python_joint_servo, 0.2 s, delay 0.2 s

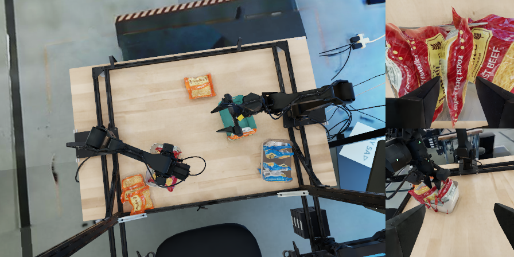R joints -2 71 47 2 -11 7, -18 -54 252, -16 91 -37, 98 10 -18, 79. L joints -29 101 75 -66 0 -9, -152 191 101, 3 4 -100, -94 35 -2, 40. Camera -209 74 1448, 15 -2 -99, -15 -99 0
right.servo_j([-0.043, 1.241, 0.821, 0.033, -0.195, 0.117])
right.gripper.move(0.079)
left.servo_j([-0.503, 1.767, 1.316, -1.160, -0.007, -0.160])
left.gripper.move(0.040)

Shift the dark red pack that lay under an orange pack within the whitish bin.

right.gripper.move(0.080)
left.servo_j([-0.503, 1.777, 1.294, -1.129, -0.008, -0.160])
